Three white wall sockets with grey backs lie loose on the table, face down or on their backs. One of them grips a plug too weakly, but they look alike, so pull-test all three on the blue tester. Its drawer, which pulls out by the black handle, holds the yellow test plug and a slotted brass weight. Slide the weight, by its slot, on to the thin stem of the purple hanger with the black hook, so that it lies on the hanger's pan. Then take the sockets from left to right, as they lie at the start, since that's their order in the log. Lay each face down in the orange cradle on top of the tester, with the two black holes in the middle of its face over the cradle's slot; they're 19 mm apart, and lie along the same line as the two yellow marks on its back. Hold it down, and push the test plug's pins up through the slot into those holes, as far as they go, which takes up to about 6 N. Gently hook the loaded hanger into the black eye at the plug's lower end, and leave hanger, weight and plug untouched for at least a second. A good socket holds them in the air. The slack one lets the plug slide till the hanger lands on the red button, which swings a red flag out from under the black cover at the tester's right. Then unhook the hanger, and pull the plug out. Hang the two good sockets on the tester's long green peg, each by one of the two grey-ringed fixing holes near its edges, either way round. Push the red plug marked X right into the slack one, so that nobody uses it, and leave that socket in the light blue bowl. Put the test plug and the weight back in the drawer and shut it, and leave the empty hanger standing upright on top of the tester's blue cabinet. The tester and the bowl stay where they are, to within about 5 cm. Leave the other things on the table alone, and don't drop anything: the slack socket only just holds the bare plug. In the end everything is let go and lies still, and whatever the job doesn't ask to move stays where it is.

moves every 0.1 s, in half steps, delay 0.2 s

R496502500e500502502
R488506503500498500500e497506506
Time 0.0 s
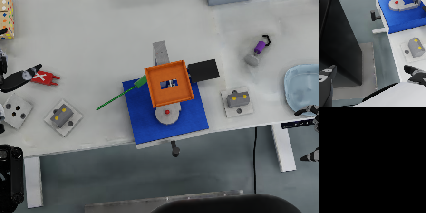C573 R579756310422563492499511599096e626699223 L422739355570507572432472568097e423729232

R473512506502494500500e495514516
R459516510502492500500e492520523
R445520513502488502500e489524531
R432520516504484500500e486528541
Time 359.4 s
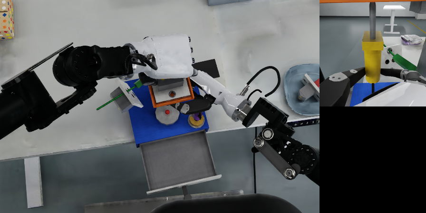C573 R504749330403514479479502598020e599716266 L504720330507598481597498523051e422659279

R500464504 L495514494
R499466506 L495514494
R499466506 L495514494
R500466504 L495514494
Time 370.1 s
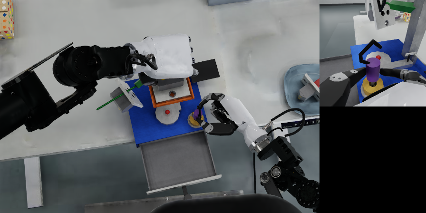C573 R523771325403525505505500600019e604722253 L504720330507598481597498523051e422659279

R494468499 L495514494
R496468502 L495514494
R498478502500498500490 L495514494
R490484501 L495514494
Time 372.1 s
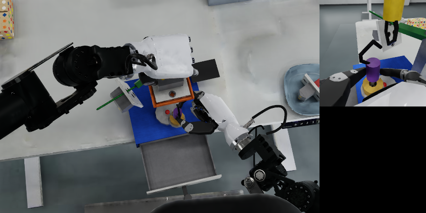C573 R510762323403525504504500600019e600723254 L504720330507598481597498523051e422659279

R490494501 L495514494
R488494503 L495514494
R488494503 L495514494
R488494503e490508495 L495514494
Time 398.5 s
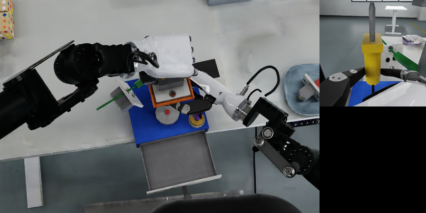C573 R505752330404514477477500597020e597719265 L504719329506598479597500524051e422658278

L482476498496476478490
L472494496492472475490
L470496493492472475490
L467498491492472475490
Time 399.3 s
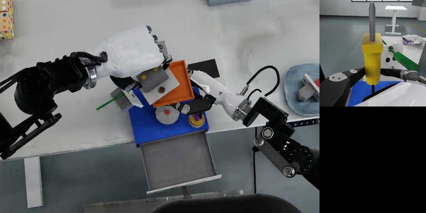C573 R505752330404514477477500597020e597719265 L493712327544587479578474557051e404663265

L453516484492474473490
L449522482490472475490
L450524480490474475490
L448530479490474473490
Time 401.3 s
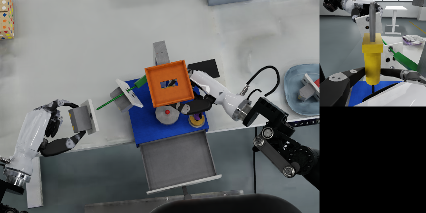C573 R505752330404514477477500597020e597719265 L454747315593511535467480592051e391695229

L502518502495486486490
L501518506495484484490e525546470
L504522504493484483490e529548468
L502514500497490490490
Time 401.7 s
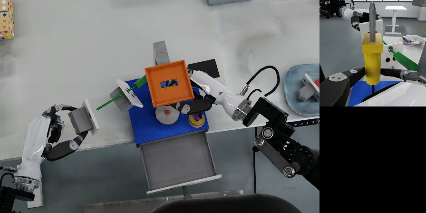C573 R505752330404514477477500597020e597719265 L454752316589501546454489588051e395704224

L502510502499492492490
L504510504497490492490
L504510504497488490490e529534472
L506510505497488488490e535538467
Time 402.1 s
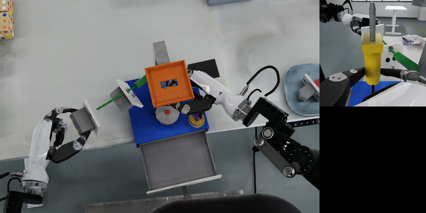C573 R505752330404514477477500597020e597719265 L455755316586497552448494585051e399710221

L502514504495488488490
L502508502499494494490
hold
hold
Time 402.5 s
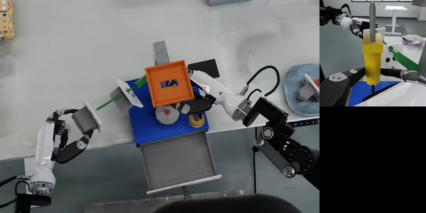C573 R505752330404514477477500597020e597719265 L456757317581492558442500581051e404715217

hold
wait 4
L509502507
L519504516
L517502512
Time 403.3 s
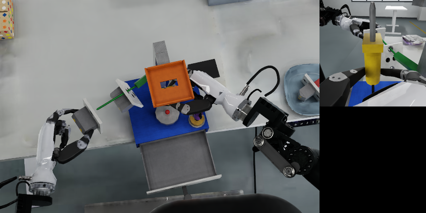C573 R505752330404514477477500597020e597719265 L456757317581492559441500581051e405717217

L515502509e525520486
L515504511500502500490e530526483
L513506509
L507504507
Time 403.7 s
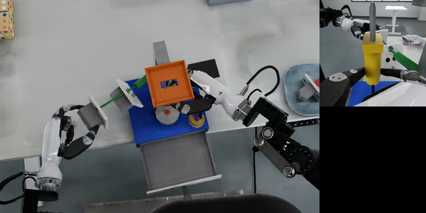C573 R505752330404514477477500597020e597719265 L459758320581491558442500581051e408720217

L510502505
L513502507e529520484
L513502509e536524481
L509506507
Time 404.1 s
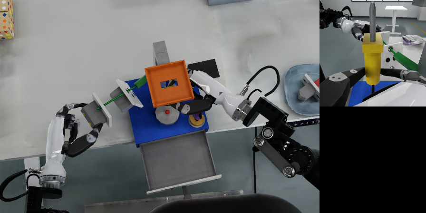C573 R505752330404514477477500597020e597719265 L462758321582492557443499582051e412722216

L508504505
L504502502
Le511506491
Le511506491
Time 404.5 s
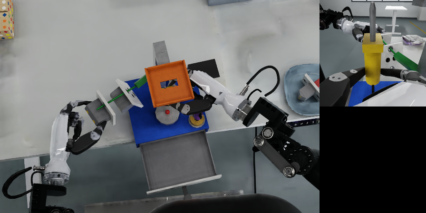C573 R505752330404514477477500597020e597719265 L463759322581491558442500581051e416725215

hold
hold
hold
hold
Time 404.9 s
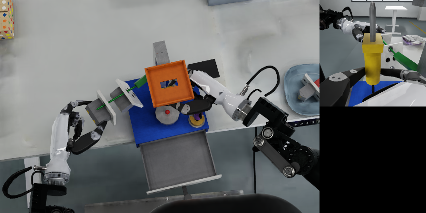C573 R505752330404514477477500597020e597719265 L463759322581491558442500581051e417725214

hold
hold
hold
hold
R488502499508498497490 L502500500500502500523
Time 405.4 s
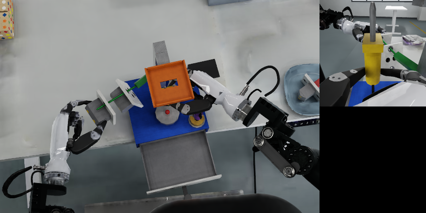C573 R505752330404514477477500597020e597719265 L463759322581491558442500581051e417725214

R476504496517494491490 L502500500500502500523
R468500495521490492490 L500498500500500500514
R478496500514494495490 L498500500500500500505e519508486
R480496496517494493490 Le523510484
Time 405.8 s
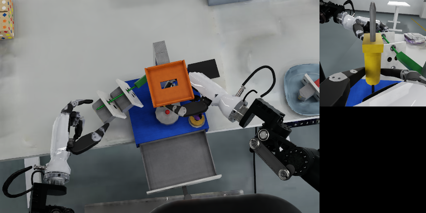C573 R501753328406521474472492596020e595719266 L463759322582491557443500582063e418726213

R479500488523492490490 L498504498
R477496486523490492490
R485494485519492494490 L491496493
R491494483517494493490 L481492488
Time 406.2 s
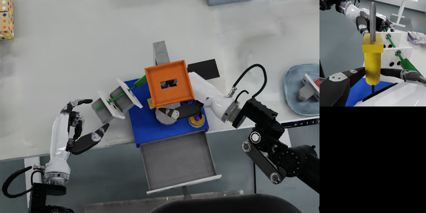C573 R498754327408529473467483593020e594718267 L463759322582491557443500582064e419726212

R495498484517494491490 L475492484e505496470
R497500484517494491490 L477492482e507496468
R502498480517494493490 L486492479498504500500
R506498476517496493490 L494490477496508502500
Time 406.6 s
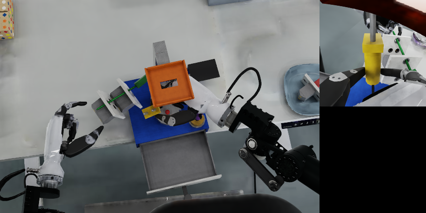C573 R496753322412539472460473588020e595717267 L459757320581491557442500582064e418725209

R510502475515496491490 L498490478496510504500
R510502473515496491490 L498490476494510503500
R508500483510496495490 L498494482496506502500
R512500483508498497490 L503494484496506502520
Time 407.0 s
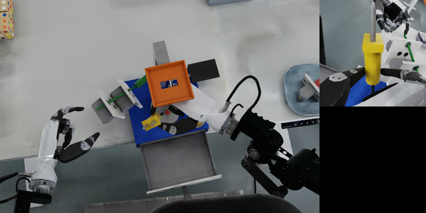C573 R497753317416547474455465582020e599716266 L458755315585494552448502585064e414721205

R514500479510498495490 L512496481494510501520
R516504475511498493490 L514494481494510503511
R518502477510498495490 L514494481494510503500
R518502477510498495490 L518494479494512503500
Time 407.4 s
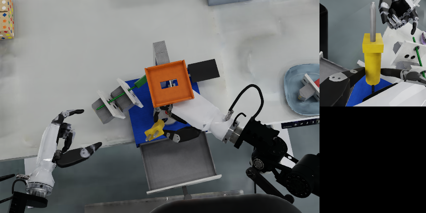C573 R499753313418551475452462579020e602715264 L459754312587496549451505587081e412719204

R518502477510498495490 L516494479494510503500
R511502485506498497490 L509496485496506502500
R515504487504500496490 L511498487496506502500
R519504486506500495490 L515500485496508502500
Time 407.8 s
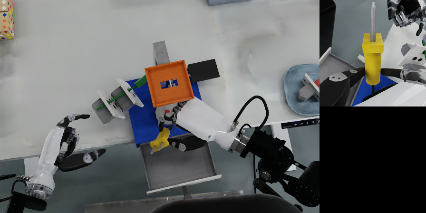C573 R502754308420556477449458575020e606714262 L463753309590500543457508590082e409716204

R523506484508500495490 L519498486496510502500
R525506484508500497490 L517498485494508503500
R526506482508500497490 L517496485494508503500
R524506482508500495490 L517494485496508504500
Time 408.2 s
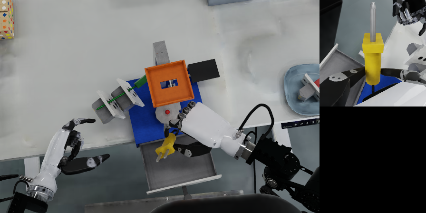C573 R506755304422559480447455572020e609712260 L466753306592503538462512592082e407715204

R523506484508500495490 L517496485496508504500
R521506486506500497490 L517496487496508502500
R522512496506502497490 L519498490496508502500
R524518504508502497490e506510476 L521500490496510504500
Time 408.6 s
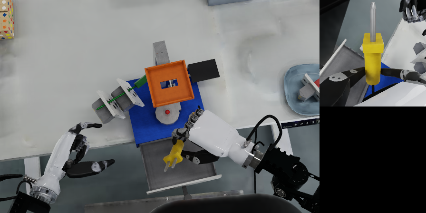C573 R511756301424563483445453569020e612711256 L469753303594505533466515593082e406713205

R523520508510504497490e502514474 L521500490496510504500
R522524502506504497490 L521498492496510504500
R522520506508504497490 L521498492496510504500
R523520510510504495490 L523498492496508502500
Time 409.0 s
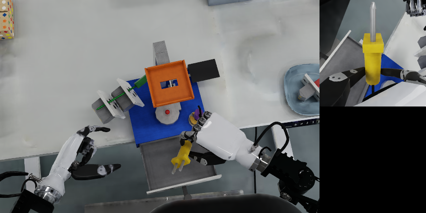C573 R515759301426566488445450566020e614712253 L474753301596508527472519594082e405713206

R521518510508504497490 L521498494496508502500
R512510505e498516476 L525500494494510501500
R504504500e496518476 L526500496494512503500
R499506492 L528500496494514503500
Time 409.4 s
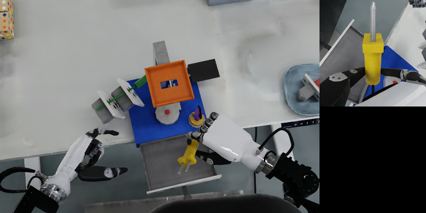C573 R519762303427568494445447564020e614713251 L477753299597510522476522594082e405714209

L528498498494514503500
L524500498494512501500
L526500502494512501500
Re495510488 L528504504492514503500
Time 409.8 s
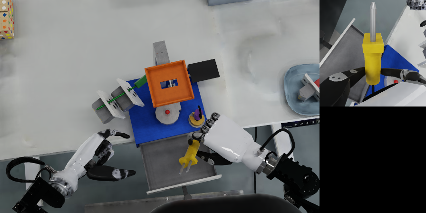C573 R519763303427568494445447565020e613715249 L483754298598513513484528595082e405715214

Re495512486 L530502505492516503500
R499504494 L528502504494516503500
L527502508494516503500
R502498504 L527504508492516503500
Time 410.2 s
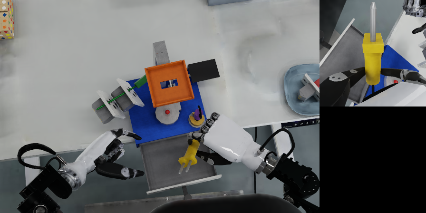C573 R519763303427568493445447565020e613716247 L488755297599514502493535593082e406717221

R500498504 L527504510492518503500e505498557
L525502508494516501500e501494554
L521502510496516504500
L523504508494516503500
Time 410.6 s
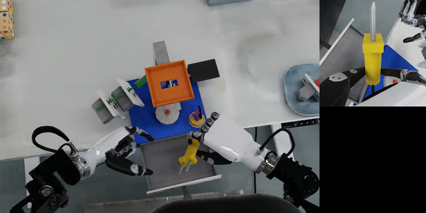C573 R519762303427568494445447565020e613716247 L494757298598515490503542591082e407718231

Re497508488 L525502512494516503500
Re497508488 L523502510494516501500e507486555
R498504496 L515500507498510502500e496480542
L509500511500508504500
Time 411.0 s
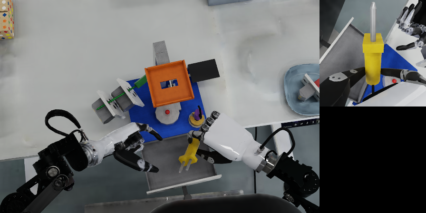C573 R519762303427568494445447565020e613716246 L499758299596516478512548587082e409717240

R502498504 L515500507496510502500
R502496502 L519500508496512500500
L517500508498512500500e506480541
L516500505498512500500e502474542
